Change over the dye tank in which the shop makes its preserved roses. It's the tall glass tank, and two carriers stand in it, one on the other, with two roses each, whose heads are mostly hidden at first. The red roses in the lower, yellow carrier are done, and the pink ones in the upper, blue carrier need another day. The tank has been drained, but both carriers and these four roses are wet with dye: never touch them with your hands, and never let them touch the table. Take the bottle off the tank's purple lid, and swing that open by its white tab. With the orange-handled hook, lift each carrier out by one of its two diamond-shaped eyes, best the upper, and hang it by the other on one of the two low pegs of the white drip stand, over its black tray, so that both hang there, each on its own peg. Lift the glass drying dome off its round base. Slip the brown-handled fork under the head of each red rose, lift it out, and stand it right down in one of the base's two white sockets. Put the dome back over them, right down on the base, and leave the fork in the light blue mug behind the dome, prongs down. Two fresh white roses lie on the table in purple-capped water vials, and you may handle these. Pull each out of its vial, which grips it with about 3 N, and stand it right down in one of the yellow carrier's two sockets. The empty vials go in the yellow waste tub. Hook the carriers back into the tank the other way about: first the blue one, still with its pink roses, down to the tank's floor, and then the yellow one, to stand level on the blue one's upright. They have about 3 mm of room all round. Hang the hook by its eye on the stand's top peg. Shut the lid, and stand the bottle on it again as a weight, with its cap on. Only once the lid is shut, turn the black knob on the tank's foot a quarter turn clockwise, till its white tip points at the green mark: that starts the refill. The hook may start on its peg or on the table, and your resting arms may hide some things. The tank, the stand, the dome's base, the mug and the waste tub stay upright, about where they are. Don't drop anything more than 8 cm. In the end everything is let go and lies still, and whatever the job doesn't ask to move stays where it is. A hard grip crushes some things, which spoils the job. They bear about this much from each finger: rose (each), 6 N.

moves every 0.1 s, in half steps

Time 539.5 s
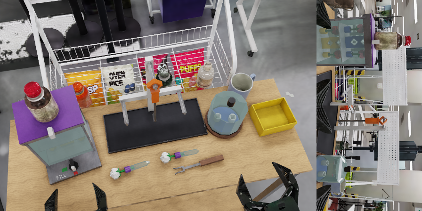C561 R564712325466498594594496534095e592706178 L442715314480506598598503520094e462712166

L489466522498494500500
L479434543495488497500
L477398554501488496500e453544590
L475400552500488498500e441542608
L473404554498488500500
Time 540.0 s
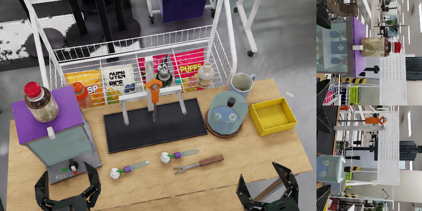C561 R564712325466498594594496534095e592706178 L436701325470512595595501530094e455719185

L474406556498488498500
L469412561498486498500e480520665
L469418563498486498500e476500665
L471446553500490500500
L480472539500494498500
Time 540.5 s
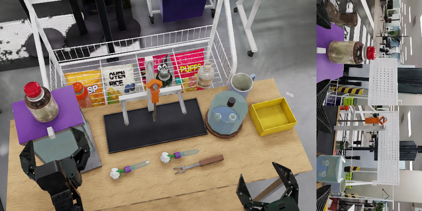C561 R564712325466498594594496534095e592706178 L430684338461515591592500539094e452723219

L486494528
L491490523498498500500e472488527
L492494517e465486519
L489492516500496500500
L491496514
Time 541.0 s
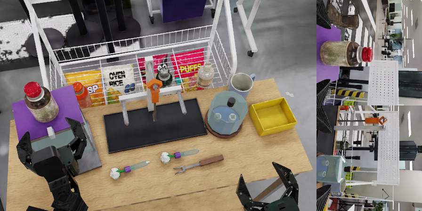C561 R564712325466498594594496534095e592706178 L427682343459517590591500542094e448721226

L495494513e477490514
L493494513498498500500e469488512
L494496511
L497498505
L500500502
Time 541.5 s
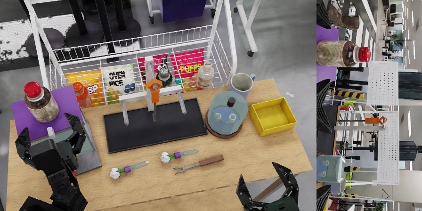C561 R564712325466498594594496534095e592706178 L426681345458517589591500542094e444719229

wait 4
L489504522
L482508539
L479510541
L489506524
L492504521e477490501
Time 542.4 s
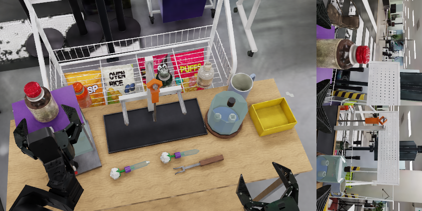C561 R564712325466498594594496534095e592706178 L423683353458518589591500542094e442717232

L489502522e475488503
L488504520
L492504517
L493502515
L493502513
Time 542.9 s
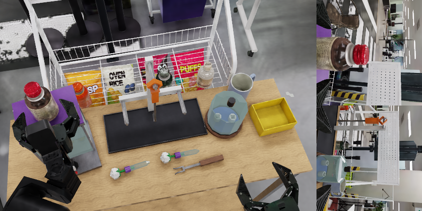C561 R564712325466498594594496534095e592706178 L421684357458518589591500542094e438715233

L493500513
L493502513
L496500509e486494499
L499500506502500500461e488494498
L498498502502500500461
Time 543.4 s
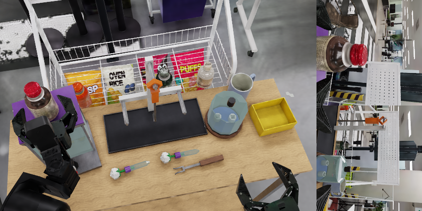C561 R564712325466498594594496534095e592706178 L420684359458517589591500542083e436714234

L500502500500500500466
L500504500500500500481
L500502500500500500492
L500502500500500500492
L500504500500500500492
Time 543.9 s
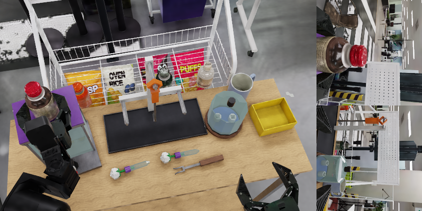C561 R564712325466498594594496534095e592706178 L420684359458516589590499543064e436714234

hold
hold
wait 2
L501466494
L502430490
L501426465
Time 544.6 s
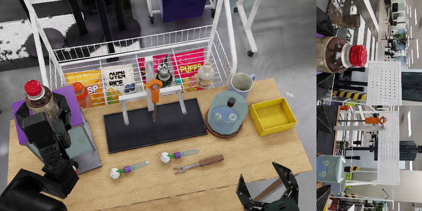C561 R564712325466498594594496534095e592706178 L421679357459519589591501542064e437713237

L498438440508498502490
L501466437
L503470435
L502474429e483506462
L501476425e475504454
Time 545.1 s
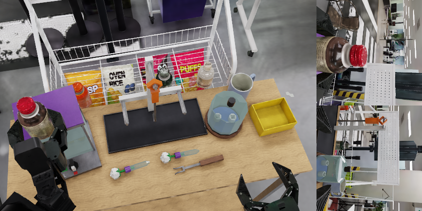C561 R564712325466498594594496534095e592706178 L422675341459519589591500542064e437715231

L498480451
L496488450
L496498438e479504434
L492498439e472500429
L487512446
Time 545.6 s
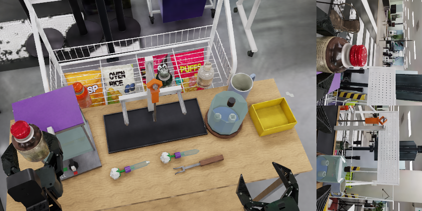C561 R564712325466498594594496534095e592706178 L421677327458518589591500542064e433716216

L482526447
L484524458
L481530472
L476540479
L472554476e506480401
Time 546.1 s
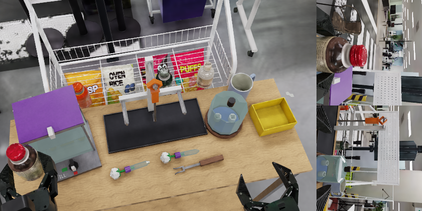C561 R564712325466498594594496534095e592706178 L416688319458517589591500542064e436716193

L471554480e506476411
L469558481
L473558484
L482536490
L480534490
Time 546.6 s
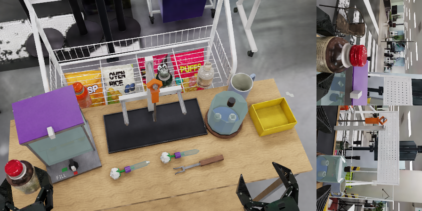C561 R564712325466498594594496534095e592706178 L409703315458518589591501542064e439711176

L474540489
L468560485
L479536492
L481534492
L479542494
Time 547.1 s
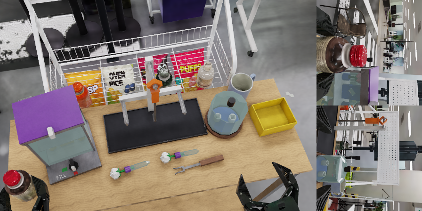C561 R564712325466498594594496534095e592706178 L404716313458517589591500542064e442709170

L474560489
L481560492
L488560498
L494554501
L493540503
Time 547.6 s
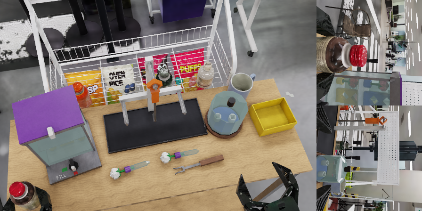C561 R564712325466498594594496534095e592706178 L401734310458519589591501543064e446710169

L495524505
L497520505
L496512507
L496506507e489500506
L498498508e487498505
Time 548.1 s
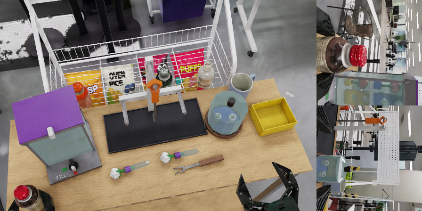C561 R564712325466498594594496534095e592706178 L401742310458519589590500543064e447711170

L499494506
L497494505
L496492507
L496496507
L499502506
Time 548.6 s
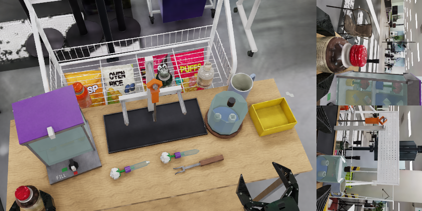C561 R564712325466498594594496534095e592706178 L400744310458517589590500543064e446711171

L499500506
L499500504e491498502
Le489498502
L500500502500500498531
L500500502500500498531
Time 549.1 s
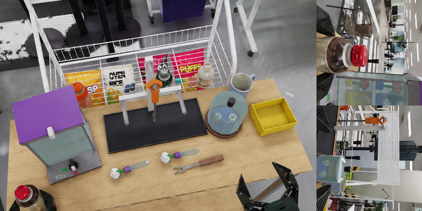C561 R564712325466498594594496534095e592706178 L400744311458517589590500543076e445711171

L500496502500500500526
L500494502502500500512
L500494502
L500496502
hold
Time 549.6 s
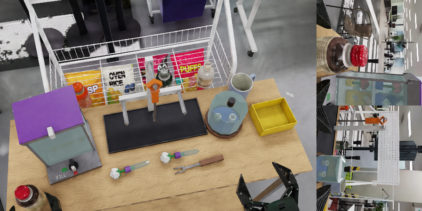C561 R564712325466498594594496534095e592706178 L400744311458517589590500543095e445711171

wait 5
L504458491
L508414481
L512388480
L518392483
L531402498
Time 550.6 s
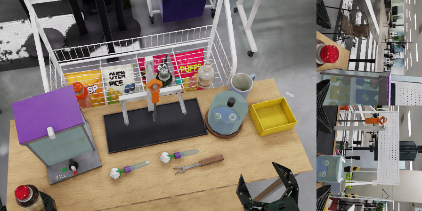C561 R564712325466498594594496534095e592706178 L403724307458517589590499543095e442706166

L542408513502504502500
L559420532502506502460
L566424546504504503460
L577432553504506501460
L577432553504508501468
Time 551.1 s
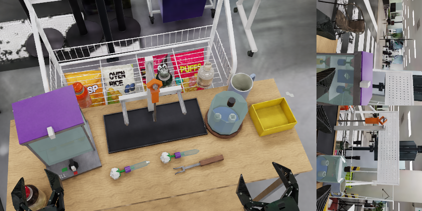C561 R564712325466498594594496534095e592706178 L418706317461517590592500540055e437709175

L575434554504508501484
L570434555505506503492
L548454555504504503500
L526472550
L508488540
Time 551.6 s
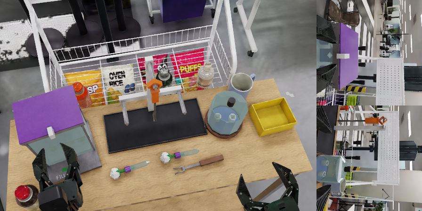C561 R564712325466498594594496534095e592706178 L430695330464514592593500537044e434716195

L500496531
L493502525
L490506520
L492504517
L493504515
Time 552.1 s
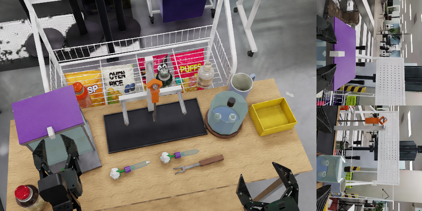C561 R564712325466498594594496534095e592706178 L429695336464514592593500536044e433716201

L495502515
L493502513
L493502513
L496504509
L497502504500500500465
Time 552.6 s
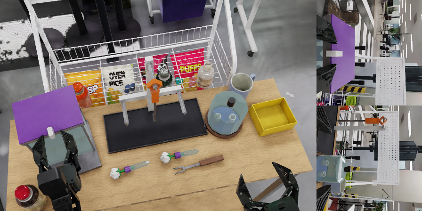C561 R564712325466498594594496534095e592706178 L428696338464514592593500536039e433717204

L498500500500502500465
L498500500500500500474
L498502500500500500491
hold
hold
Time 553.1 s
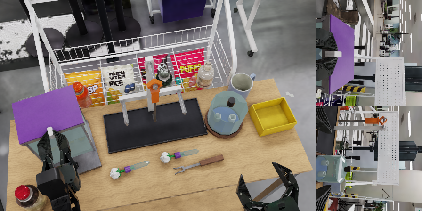C561 R564712325466498594594496534095e592706178 L428695339464514592593500536012e433716204

hold
L502502500500500500505
hold
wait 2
L499478504
L498456508498500498500
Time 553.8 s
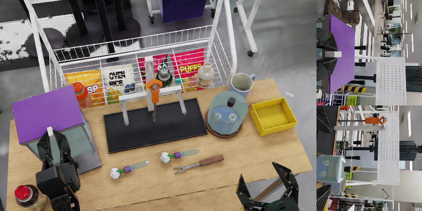C561 R564712325466498594594496534095e592706178 L428695339464516592593501536012e433716206

L495436513498500498500
L494426519
L493428523502500498500
L491436525500500498500
L490438531498500498500
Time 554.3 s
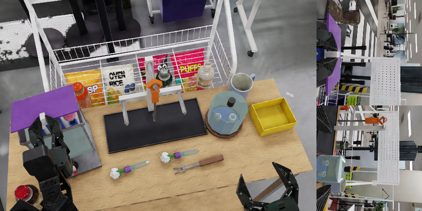C561 R564712325466498594594496534095e592706178 L426681344464520591593500536012e432714224

L489440534496500497500
L486444538496502497500
L486448540496502497500
L485452544495500497500
L484456546495500495500e468442559
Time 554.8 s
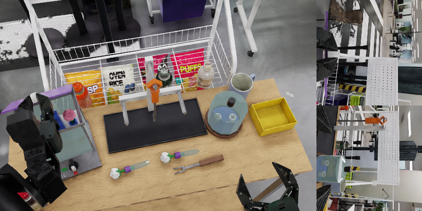C561 R564712325466498594594496534095e592706178 L422671353465527590593500536012e432705245

L484462548493500494500e457434548
L482466549491500496500
L481470551489500496500
L481474553487500493500
L481480553485500493500e470420537
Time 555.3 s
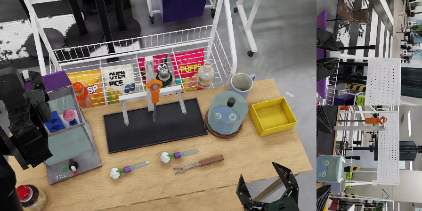C561 R564712325466498594594496534095e592706178 L417666366467538586593500536012e427689258

L481486553483500492500e465414530
L482492549483500492500
L485494542487500493500
L489494534489500494500
L494494519495498497500e487460505
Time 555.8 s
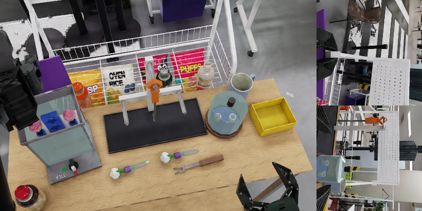C561 R564712325466498594594496534095e592706178 L413666376469551580593500536011e423673265

L495494515496498497500e482464498
L494496517496500499500
L494496517496500499500
L497496514496500497500
L497496514496500497500
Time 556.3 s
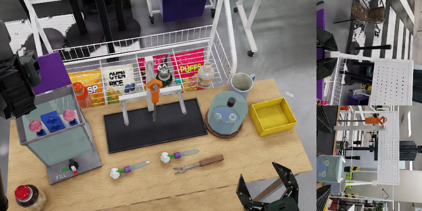C561 R564712325466498594594496534095e592706178 L412666380470555578593500536011e422666266

L497496514496500497500e495468505
L497496514496500499500e495466503
L498494510
L499494504500500500532
L502492502500500498532
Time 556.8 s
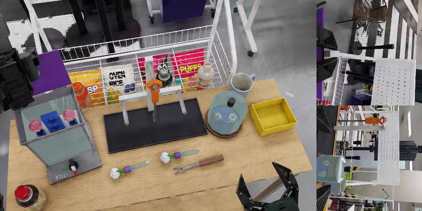C561 R564712325466498594594496534095e592706178 L411667382471558576593500536025e421662266

L500494502500500500525
L498494500502500500510
L498496500
hold
hold
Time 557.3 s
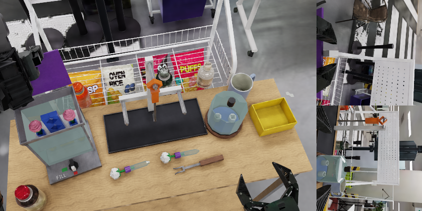C561 R564712325466498594594496534095e592706178 L411666382471557577593500536042e421662266

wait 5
L513478468499502504500
L525456436499502506500
L526458442503510515507
L521480457503516525507e463500464
L520496463500518531505e454492458
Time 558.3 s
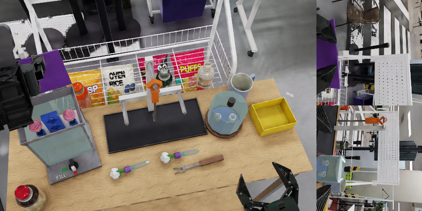C561 R564712325466498594594496534095e592706178 L416660370469553579595512529047e416664261

L521496468499520533500
L522496472501522535500
L518500471501520535500
L522506472499522535500e462484455
L520504471501522535500e457474448
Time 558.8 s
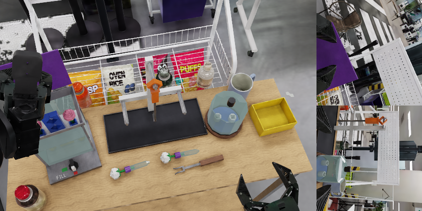C561 R564712325466498594594496534095e592706178 L420660363470544585591540512048e408662252

L518498471503520537500
L526500471501522535500
L524506470499522535500
L521506470499520535500e470468447
L522508470499522535500e468462445
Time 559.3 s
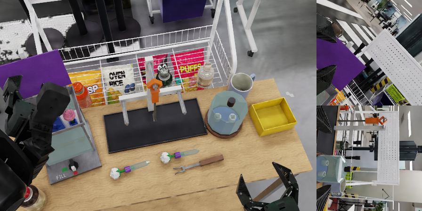C561 R564712325466498594594496534095e592706178 L424660356474534590575566497048e401657240

L520500471501522535500
L524502470501522535500
L524504470501522535500
L525506468499520535500
L525506468499520533500
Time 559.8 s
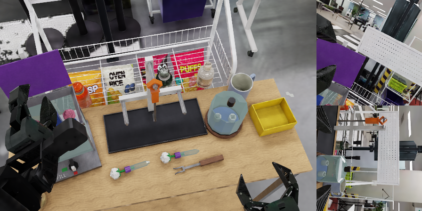C561 R564712325466498594594496534095e592706178 L429660349482526595548586486048e396652227

L524504470499522533500
L522508470499520535500
L526512471499520535500
L528514473497520532500
L526514475497518532500
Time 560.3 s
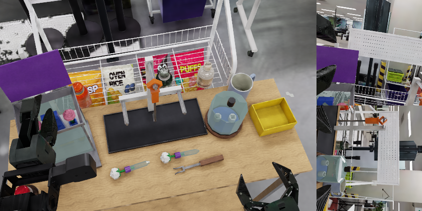C561 R564712325466498594594496534095e592706178 L434661342491521597519596481048e394651216

L528514475497518534500
L531518478497518534500
L531518480497516532500
L532524482496514532500
L536524485495514534500
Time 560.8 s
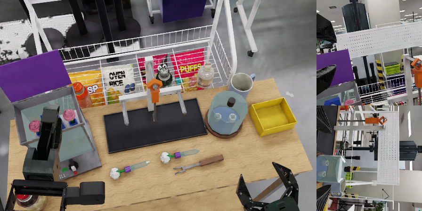C561 R564712325466498594594496534095e592706178 L443663337500520598481596480048e394652210

L541528490495512536500
L544530495495510536500
L555538501495508534500
L557540510495504534500
L535532507496502520500
